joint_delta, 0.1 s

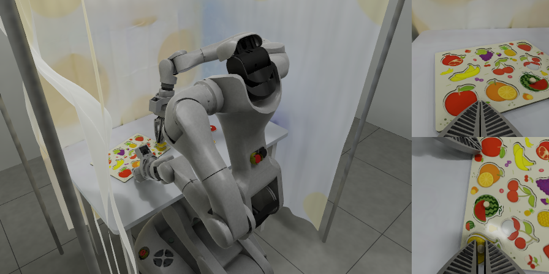R joints 13 -43 -97 -106 27 -39 59, 307 -18 47, -10 32 -94, 96 28 -1, 10. L joints 123 5 7 -152 2 43 2, 238 170 21, 82 -9 -57, -11 -99 0, 0. Base. Camera -710 673 895, 59 -57 -56, -69 -72 0

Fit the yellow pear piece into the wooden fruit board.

R495503499504499506498494 L499500500501499503499500
